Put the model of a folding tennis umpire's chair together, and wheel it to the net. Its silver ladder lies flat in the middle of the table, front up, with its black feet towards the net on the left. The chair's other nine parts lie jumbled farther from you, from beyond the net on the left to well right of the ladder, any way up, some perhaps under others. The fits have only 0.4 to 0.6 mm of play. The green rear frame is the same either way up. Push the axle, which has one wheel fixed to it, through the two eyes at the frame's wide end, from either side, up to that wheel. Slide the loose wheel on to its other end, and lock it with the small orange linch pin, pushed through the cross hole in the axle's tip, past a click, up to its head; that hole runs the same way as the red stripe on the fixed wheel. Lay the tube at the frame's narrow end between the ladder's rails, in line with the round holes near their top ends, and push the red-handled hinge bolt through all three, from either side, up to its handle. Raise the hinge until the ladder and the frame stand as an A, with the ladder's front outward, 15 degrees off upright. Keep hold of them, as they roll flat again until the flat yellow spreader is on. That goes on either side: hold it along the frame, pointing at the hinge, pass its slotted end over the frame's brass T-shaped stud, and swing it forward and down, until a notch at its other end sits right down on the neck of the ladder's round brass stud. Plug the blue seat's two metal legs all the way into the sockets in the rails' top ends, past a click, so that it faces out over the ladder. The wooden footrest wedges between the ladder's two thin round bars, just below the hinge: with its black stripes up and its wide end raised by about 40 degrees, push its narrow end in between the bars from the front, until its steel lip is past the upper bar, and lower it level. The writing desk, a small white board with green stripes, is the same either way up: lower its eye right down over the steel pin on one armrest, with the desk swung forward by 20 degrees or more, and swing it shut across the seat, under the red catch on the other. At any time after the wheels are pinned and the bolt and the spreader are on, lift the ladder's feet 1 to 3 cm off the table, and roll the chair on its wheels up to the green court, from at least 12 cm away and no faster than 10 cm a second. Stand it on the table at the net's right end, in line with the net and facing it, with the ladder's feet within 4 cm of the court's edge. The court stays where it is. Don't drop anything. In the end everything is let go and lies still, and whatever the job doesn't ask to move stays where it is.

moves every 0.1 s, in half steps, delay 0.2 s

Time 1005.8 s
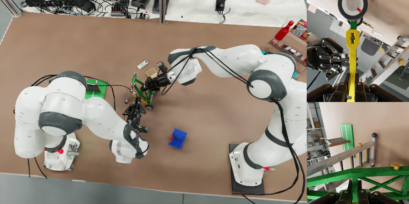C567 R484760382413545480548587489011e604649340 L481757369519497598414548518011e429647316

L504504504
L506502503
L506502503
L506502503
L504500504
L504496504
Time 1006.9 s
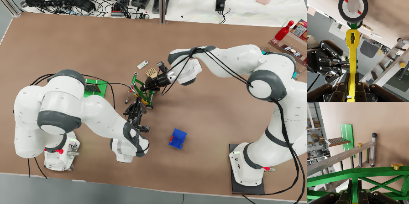C567 R484760382413546480548587489011e604649340 L482758370519500598414547517011e428646316

hold
hold
hold
hold
hold
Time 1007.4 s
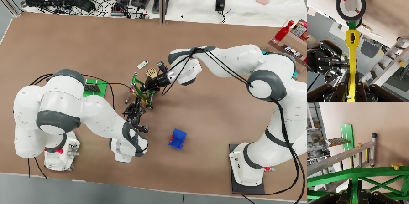C567 R484760382413546480548587489011e604649340 L481758370520500598413547518011e428646316

L504498501
L506500503
L506500503
L504500501
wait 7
L503502500
hold
hold
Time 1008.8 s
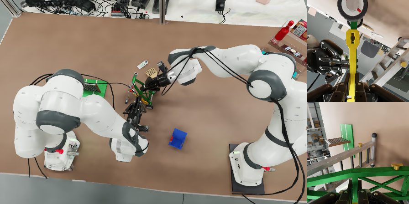C567 R484760382413546480548587489011e604649340 L482757370520500598414547518011e428646317

L500504500
L500504500
L500504500
L500504500
L500504500
L500504500
L500504500
L500504500
L500504500
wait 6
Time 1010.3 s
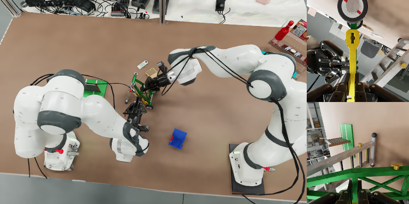C567 R484760382413546480548587489011e604649340 L482758370520500598414547518011e428646317

L497498500
L496498499
L496498499
L496498499
L496498499
L496498499
L496498499
L496498499
L496498499
L497498500
L497498500
L497498500
L497498500
L497498500
L497498500
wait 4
L500498503
L501496504
L501496507
L501498510
L503498514
L503498517
L505498520
L507498521
L508498517
L510498516
L510500516
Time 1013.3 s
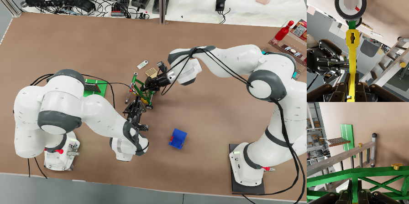C567 R484760382413546480548587489011e604649340 L481758371519499598413547518011e428646317

L510500516
L510500516
L508500514
L505500511
L503500506
hold
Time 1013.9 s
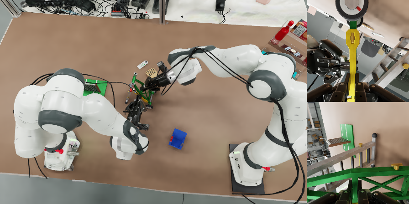C567 R484760382413545480548587489011e604649340 L482757373520499598414547518011e428646317

hold
hold
hold
hold
hold
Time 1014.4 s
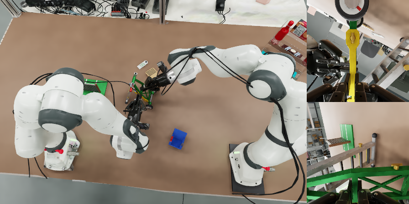C567 R484760382413546480548587489011e604649340 L482758374520499598414547518011e428646318

L501498496
L501498496
L501498496
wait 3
L494502497499498490490
L487506498496498482490
L483510500495498472490
L480512502493498467490
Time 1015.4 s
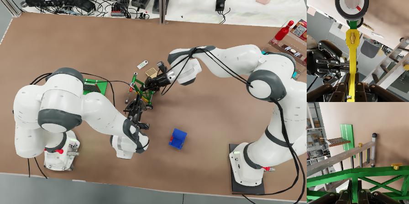C567 R484760382413545480548587489011e604649340 L482758374520500598414547518011e428646318

L480514502494498465490
L480516502492498463490
L480516502494498462490
L480518502494498462490
L480518502495500463490
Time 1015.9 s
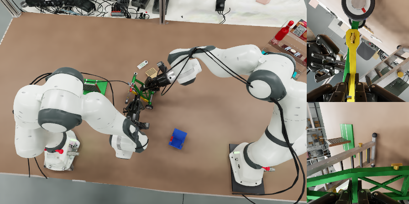C567 R484760382413545480548587489011e604649340 L479759374518502598423563513011e428646318

L483520503495500463490
L483520505495500463490
L484520507492502463490
L486522508492502463490
L486522511492504463490
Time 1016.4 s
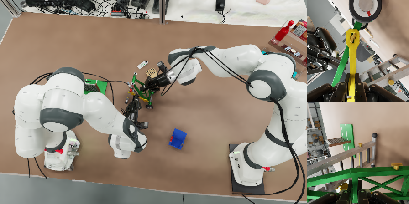C567 R484760382413545480548587489011e604649340 L477762375518503598436576509011e428647319

L487522513492506463490
L488524514492506463490
L493518513495506472490
L491520511495504472490
L491522511493504470490
